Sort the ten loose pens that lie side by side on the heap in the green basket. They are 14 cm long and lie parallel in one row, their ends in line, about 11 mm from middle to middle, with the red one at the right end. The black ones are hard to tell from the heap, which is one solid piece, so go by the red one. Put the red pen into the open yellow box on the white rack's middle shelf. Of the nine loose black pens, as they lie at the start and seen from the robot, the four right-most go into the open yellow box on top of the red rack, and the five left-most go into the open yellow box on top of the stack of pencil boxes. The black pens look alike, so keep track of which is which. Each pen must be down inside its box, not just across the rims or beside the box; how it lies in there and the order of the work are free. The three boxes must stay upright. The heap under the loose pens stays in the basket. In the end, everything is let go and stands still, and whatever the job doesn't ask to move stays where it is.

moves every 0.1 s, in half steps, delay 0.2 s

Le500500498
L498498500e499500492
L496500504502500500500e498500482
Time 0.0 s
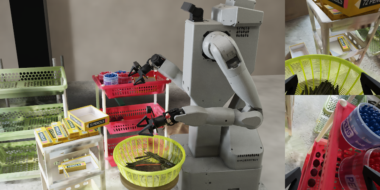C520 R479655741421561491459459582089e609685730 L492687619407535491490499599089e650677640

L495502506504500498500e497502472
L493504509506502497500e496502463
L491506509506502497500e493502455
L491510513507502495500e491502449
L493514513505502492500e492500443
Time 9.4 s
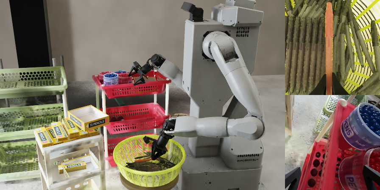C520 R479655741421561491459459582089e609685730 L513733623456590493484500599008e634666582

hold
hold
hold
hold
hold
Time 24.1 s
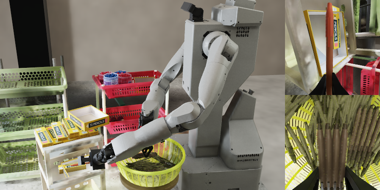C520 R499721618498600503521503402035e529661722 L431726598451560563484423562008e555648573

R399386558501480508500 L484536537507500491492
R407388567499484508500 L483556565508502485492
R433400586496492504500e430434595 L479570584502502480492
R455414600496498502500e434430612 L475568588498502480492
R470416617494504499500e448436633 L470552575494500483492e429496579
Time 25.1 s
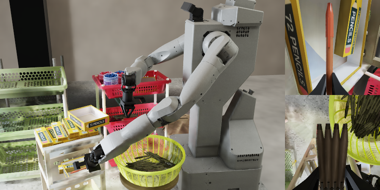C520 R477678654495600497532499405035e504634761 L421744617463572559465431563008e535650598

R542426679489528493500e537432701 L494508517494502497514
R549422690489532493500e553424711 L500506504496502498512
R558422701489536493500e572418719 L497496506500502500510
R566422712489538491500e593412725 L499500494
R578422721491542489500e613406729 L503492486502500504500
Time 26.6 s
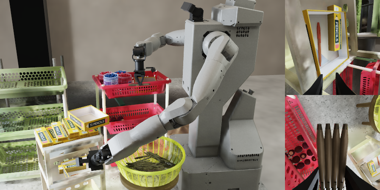C520 R497655724505599489486489402035e535606830 L428724597449560562483422561018e550643571

R590488795510582477500e796362633 L508504505
R579496770508578479500e772380611 L505508507
R569506742506572481500e746396590 L504508504
R561508703506562484500e710412570 L504508504
R555506663503550486500e672428552 L502504504
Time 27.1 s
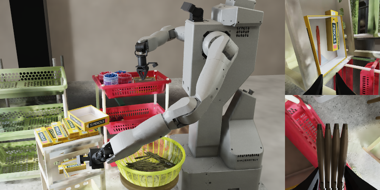C520 R502654749509599491465495406035e556595844 L429723596449559562485423561018e553640567

R547506624503538490500e633442536
R533504586503528494500e592458524
R521502548502516496500e553474512
R512506517500504496500
R508510497
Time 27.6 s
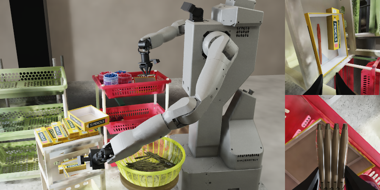C520 R508654770511599491445499417035e576587851 L429723596449560562485423561018e553641567

R502504496
hold
hold
R497500510500508500500 L509494495498500500518
R496498524502514500500 L519486492494500499518
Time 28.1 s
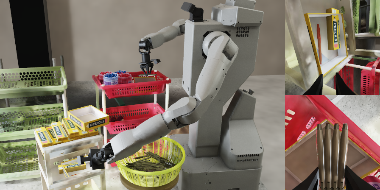C520 R509655770513599490445499416035e579586851 L429723596449559562485423561018e554640566

R494508542502528498500 L537470490490504501511
R490516559504538498500 L553460473484504502500
R490542557506542501500 L568452469480504502500
R493562546508540501500 L573446471480504502500
R495574528508532501500 L578442486478504502500
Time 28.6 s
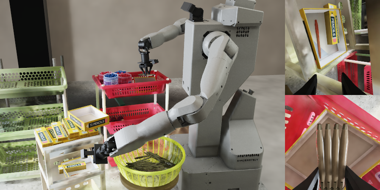C520 R507658778510599489427499432035e582584852 L437716596450566557487430570035e562634557

R495574512506524501500 L581442492476504501500
R496562502504514500500 L592450504476506501500
R498550498504510500500 L600460506472506501500
R498534498502506502500 L614490510468504501500
R498526498502504502500 L625510517464504500500
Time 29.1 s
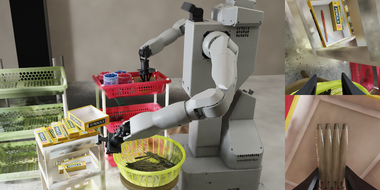C520 R506674782507599492415502448035e582586852 L456703595451576543491447584035e579622544

R500514502502502500514 L636548522462504496500
R500506502502502500514 L640568531464504494500
R500500502500500500510 L631576534466502496500
L627578531468502497500
R503486492500492500500 L616586528470500497500
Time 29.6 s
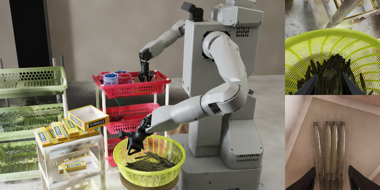C520 R505677781506600492414501449048e580587851 L486713599451586516491478597035e592616539

R504472484498482498500 L608594525472500497500e522550516
R509442469494466497500 L578592524480500498500e514558522
R511418457492454499500 L564596521486500497500e509560525
R511414455492454499500 L541580516492500497500
R510424459494458499500 L517552508
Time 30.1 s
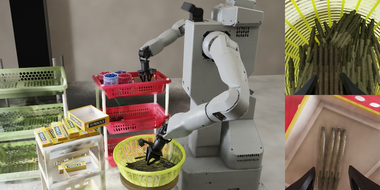C520 R507668776510599491427501432048e580586851 L508734603453588496491499600035e597623541

R507448471496470500500 L502522502
R504464478496480500500 L494504497
R503482488498490500500 L496500496
R502494496
L496498498
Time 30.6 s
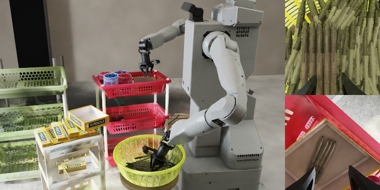C520 R509656770513599490444499417048e578586851 L511741605454589496491500600035e597629544

hold
hold
hold
hold
hold
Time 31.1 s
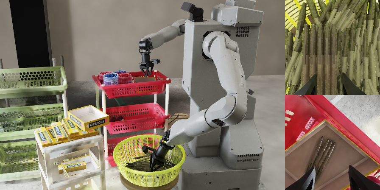C520 R509655770513599490445499417048e578586851 L510741605454589495491500600035e597629544

L500506500
L500510500
L500512500
L502514502
L501514506
L502512504
L502510504
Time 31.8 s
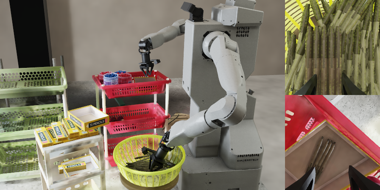C520 R509655770513599490445499417048e578586851 L509742604453588494490501600035e596630544

L502508504
L502508504
L502508504
L502508504
L502506504
L502506504
L502508504
L502508504
L502506504
L500506504
L502508504
L502508504
L502496504
L501484506
L501486508
L503490508
L504498504
hold
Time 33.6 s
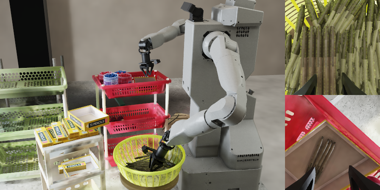C520 R509655770513599490445499417048e578586851 L510741606453588496491500600035e596630544

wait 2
L504504498
L502508498
L502512498
L500514500
L500512500
L499512506
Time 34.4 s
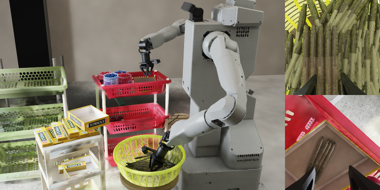C520 R509655770513599490445499417048e578586851 L510742604453588494490501600035e596630544

L499510506
L499506506
L499506506
L499506506
L499506506
L499506506
L499506506
L499506506
L499506506
L499506506
L499506506
L499506506
L499506506
L499494510
L499484514
L499484512
L499490510
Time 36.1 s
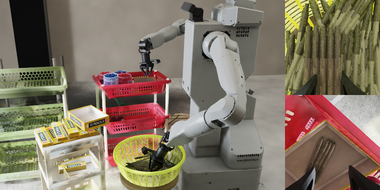C520 R509655770513599490445499417048e578586851 L510742605453588494490501600035e596630545

L502498504
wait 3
L500504502
L500508500
L500512500
L500514500
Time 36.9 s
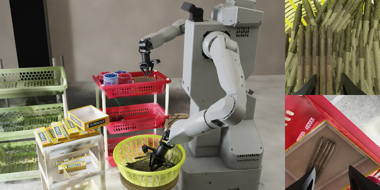C520 R509655770513599490445499417048e578586851 L510741606453588495491500600035e596630545

L500512504
L499510506
L497506506
L499504506
L501504508
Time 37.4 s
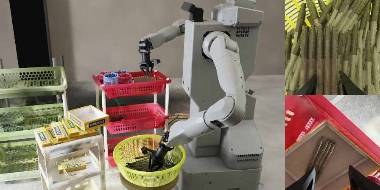C520 R509655770513599490445499417048e578586851 L509743605453588494490502599035e596631545

L501502508
L501502506
L501502506
L502502504
L502502504
L502502504
hold
L502504502
L502508502
L502510502
